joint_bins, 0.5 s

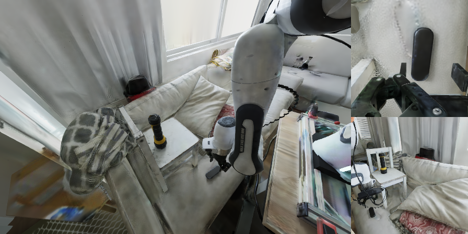R joints 17 63 6 -133 12 192 -65, 334 151 163, -8 3 -100, -94 32 8, 66. Camera 320 486 827, 48 -54 -69, -78 -62 -6

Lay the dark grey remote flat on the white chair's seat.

132 131 126 132 130 126 130 191
